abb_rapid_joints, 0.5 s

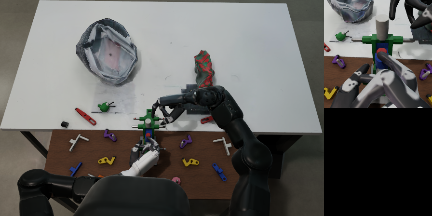R joints -75 -26 56 46 24 -14 55, 489 -8 187, -73 63 -26, 66 75 0, 34, tips -75 87 152, -81 140 161, -83 101 130, -110 121 131, -96 103 84. L joints -49 33 -80 -28 127 -2 -43, 430 28 135, 82 12 -56, 11 -99 -4, 33, tips 65 95 155, 70 149 160, 74 111 130, 101 133 132, 88 112 84. Camera 28 -40 1102, 49 2 -87, 5 -100 1
T_ROB_R: MoveAbsJ [-75.2,-25.5,56.0,45.9,23.7,-14.0,54.9], vmax, fine, tool0;
T_ROB_R: g_MoveTo 34.1;
T_ROB_R: Set_thumb [-74.7,86.5,152.1];
T_ROB_R: Set_index [-80.9,139.8,161.4];
T_ROB_R: Set_middle [-82.8,101.5,129.6];
T_ROB_R: Set_ring [-110.3,120.8,130.8];
T_ROB_R: Set_little [-96.5,103.3,84.4];
T_ROB_L: MoveAbsJ [-48.7,32.7,-79.5,-27.6,126.7,-1.9,-43.0], vmax, fine, tool0;
T_ROB_L: g_MoveTo 33.0;
T_ROB_L: Set_thumb [65.4,95.2,154.8];
T_ROB_L: Set_index [69.6,149.1,160.2];
T_ROB_L: Set_middle [73.8,110.9,130.0];
T_ROB_L: Set_ring [101.2,132.7,132.2];
T_ROB_L: Set_little [88.4,111.7,83.6];

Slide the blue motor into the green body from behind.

T_ROB_R: MoveAbsJ [-76.5,-22.8,56.2,48.2,22.7,-13.9,53.4], vmax, fine, tool0;
T_ROB_R: g_MoveTo 42.4;
T_ROB_R: Set_thumb [-74.7,86.8,152.0];
T_ROB_R: Set_index [-80.9,140.2,161.5];
T_ROB_L: MoveAbsJ [-53.5,34.5,-70.4,-40.8,109.3,-5.4,-56.2], vmax, fine, tool0;
T_ROB_L: g_MoveTo 39.8;
T_ROB_L: Set_thumb [65.4,95.4,154.8];
T_ROB_L: Set_index [69.5,148.6,160.1];
